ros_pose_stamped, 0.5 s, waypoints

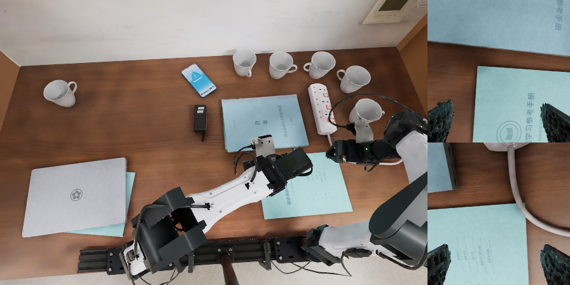R 270 -396 77, 21 20 -96, -8 -97 -22, 84. L 254 -149 77, 44 -17 -88, 7 -97 22, 84. Camera 66 25 789, 36 -2 -93, -6 -100 -1
right_pose: {position: {x: 0.2696, y: -0.3961, z: 0.0771}, orientation: {x: -0.988, y: 0.051, z: -0.102, w: 0.106}}
right_gripper: {position: 0.0844}
left_pose: {position: {x: 0.2535, y: -0.1493, z: 0.0767}, orientation: {x: 0.969, y: 0.057, z: 0.219, w: 0.101}}
left_gripper: {position: 0.0839}

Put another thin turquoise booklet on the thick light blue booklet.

right_pose: {position: {x: 0.2636, y: -0.3929, z: 0.0531}, orientation: {x: -0.988, y: 0.052, z: -0.101, w: 0.108}}
right_gripper: {position: 0.0842}
left_pose: {position: {x: 0.2490, y: -0.1558, z: 0.0536}, orientation: {x: 0.969, y: 0.058, z: 0.219, w: 0.101}}
left_gripper: {position: 0.0840}
